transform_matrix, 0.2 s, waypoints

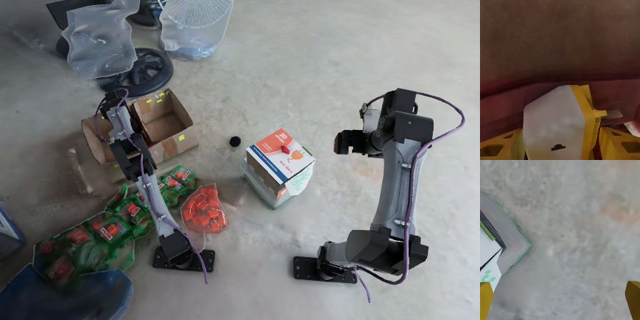R 280 -277 305, 47 0 -88, -2 -100 -1, 93. L 488 522 34, 29 2 -96, 80 55 25, 48. Camera -180 36 894, 56 4 -83, 7 -100 0
right matrix: 0.884 -0.022 0.466 0.280 -0.024 -1.000 -0.003 -0.277 0.466 -0.008 -0.885 0.305; gripper: 0.093
left matrix: -0.533 0.796 0.288 0.488 0.834 0.551 0.023 0.522 -0.140 0.252 -0.957 0.034; gripper: 0.048

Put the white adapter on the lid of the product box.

right matrix: 0.884 -0.022 0.467 0.280 -0.023 -1.000 -0.003 -0.277 0.467 -0.009 -0.884 0.305
left matrix: -0.533 0.795 0.289 0.489 0.834 0.551 0.024 0.522 -0.140 0.254 -0.957 0.033; gripper: 0.043
